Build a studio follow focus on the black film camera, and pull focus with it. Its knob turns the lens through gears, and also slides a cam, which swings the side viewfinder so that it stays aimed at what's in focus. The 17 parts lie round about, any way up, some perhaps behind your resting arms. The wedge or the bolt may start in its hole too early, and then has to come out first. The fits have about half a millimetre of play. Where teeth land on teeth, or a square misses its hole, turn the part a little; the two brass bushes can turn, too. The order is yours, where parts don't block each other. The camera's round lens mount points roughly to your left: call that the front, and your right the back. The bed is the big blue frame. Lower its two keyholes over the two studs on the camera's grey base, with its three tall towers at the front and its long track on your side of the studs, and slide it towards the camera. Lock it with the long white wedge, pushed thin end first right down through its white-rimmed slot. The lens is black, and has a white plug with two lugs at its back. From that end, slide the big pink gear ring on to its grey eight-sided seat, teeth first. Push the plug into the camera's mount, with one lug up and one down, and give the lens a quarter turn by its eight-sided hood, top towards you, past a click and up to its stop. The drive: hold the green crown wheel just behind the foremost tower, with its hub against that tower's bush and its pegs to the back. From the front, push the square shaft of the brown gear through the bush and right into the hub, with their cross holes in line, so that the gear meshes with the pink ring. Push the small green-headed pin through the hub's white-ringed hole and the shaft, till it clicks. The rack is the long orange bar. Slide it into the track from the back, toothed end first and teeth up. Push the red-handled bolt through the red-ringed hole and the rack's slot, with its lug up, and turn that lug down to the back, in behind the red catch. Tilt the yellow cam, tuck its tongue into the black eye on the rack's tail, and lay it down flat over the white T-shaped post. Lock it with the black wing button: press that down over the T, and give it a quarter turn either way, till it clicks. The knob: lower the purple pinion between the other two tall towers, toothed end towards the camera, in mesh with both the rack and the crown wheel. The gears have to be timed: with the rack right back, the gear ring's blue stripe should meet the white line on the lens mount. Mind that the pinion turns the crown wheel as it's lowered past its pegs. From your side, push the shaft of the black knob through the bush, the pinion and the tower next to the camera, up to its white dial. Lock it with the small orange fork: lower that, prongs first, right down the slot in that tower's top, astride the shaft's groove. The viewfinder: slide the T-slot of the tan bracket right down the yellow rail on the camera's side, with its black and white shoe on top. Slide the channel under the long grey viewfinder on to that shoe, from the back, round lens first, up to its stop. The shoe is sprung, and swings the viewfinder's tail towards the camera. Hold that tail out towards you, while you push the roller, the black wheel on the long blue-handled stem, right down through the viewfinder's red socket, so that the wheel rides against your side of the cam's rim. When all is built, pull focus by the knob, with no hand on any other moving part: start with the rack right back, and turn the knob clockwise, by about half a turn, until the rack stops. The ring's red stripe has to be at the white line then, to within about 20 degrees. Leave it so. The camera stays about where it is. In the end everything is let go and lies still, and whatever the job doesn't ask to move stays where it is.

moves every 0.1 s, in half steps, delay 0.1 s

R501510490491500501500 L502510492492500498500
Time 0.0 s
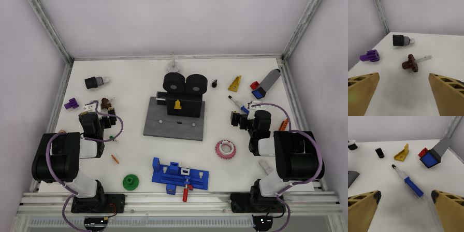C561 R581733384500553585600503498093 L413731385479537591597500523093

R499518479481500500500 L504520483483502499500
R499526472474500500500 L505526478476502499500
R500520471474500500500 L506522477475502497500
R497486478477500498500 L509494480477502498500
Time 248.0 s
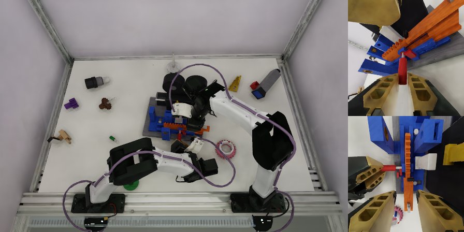C561 R517721364482598507516496599037 L499736350477538590574566491015

R535468510516520487500 L500498500500500500490
R548442512523526488500 L500498500500500500514
R554414510532528491500 L499498498500500500514
R551408505533526495500 L499498498500500500512
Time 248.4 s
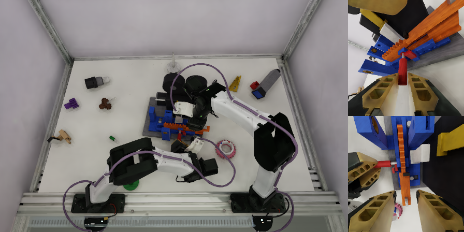C561 R521719365488598514522489597037 L500734352478535591576564494022

R552408500531526496500 L480524470483500514500
R554414496529528498500 L465550446471502526500
R551428493527526497500 L458562439467502531500
R549432492521530503505 L460558421466500532500
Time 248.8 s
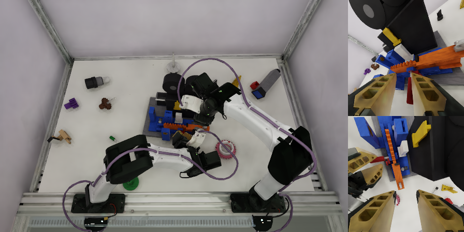C561 R528706365492595530533475591037 L502726356478526594582557503028

R548436493517534511505 L470548403466502532500
R548460504506542513500 L487548396466506529500
R552482514497548514500 L491558398466508532500
R553500523490552514500 L473574422465506537500
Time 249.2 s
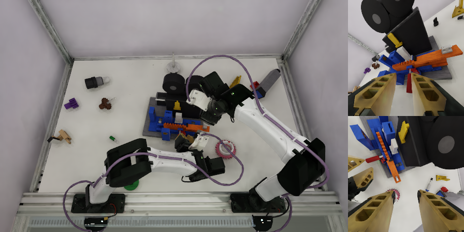C561 R534699365493593536548471583041 L506722350481526595585553502028

R549504523488552515500 L460584438464502540500
R542508525485550514500 L451592446463500543500
R536510526486548516500 L452592448463500543500
R534508526488548518500 L452592448463500543500
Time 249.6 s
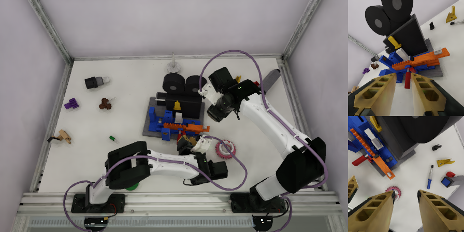C561 R544701368499595531570478568041 L508720348483526595586552501028

R534502526489550519500 L453592447463500543500
R531500525489550519500 L454588451465500542500
R532500527489550519500 L454574458466498536500
R533502521489550519500 L453554471470496531500
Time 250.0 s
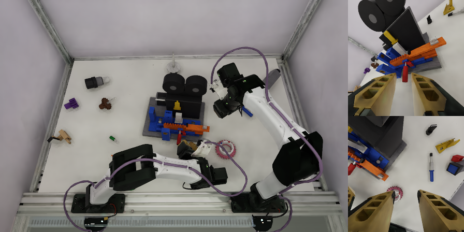C561 R552705371501597524586487550041 L507726344483529594582557498028

R535502520489550519500 L457536482475494524500
R535502520489550519500 L467526486480496520500
R535502520490550518500 L475518490484496515500
R534502542498548516500 L481514493489498512500
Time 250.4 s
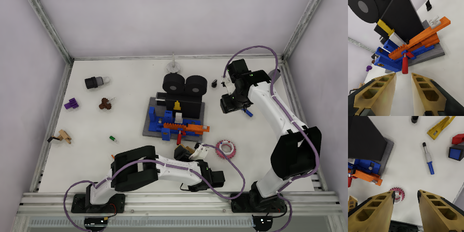C561 R560707373500598518596495526041 L504730342479535591577563494028

R536500563508546512500 L488508496494498509500
R522494555510532508500 L494502499
R512496571516524506500
R510496589521520503500 L504496502
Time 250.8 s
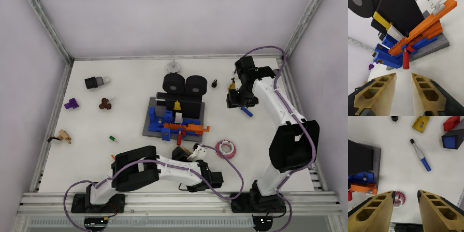C561 R566710377500599515600499506041 L501731341476538590574567492028

R514500613526522500500 L507494503
R512496592523518499500 L507496503
R517498592525518498500 L507494503
R521496598527520497500 L507496503
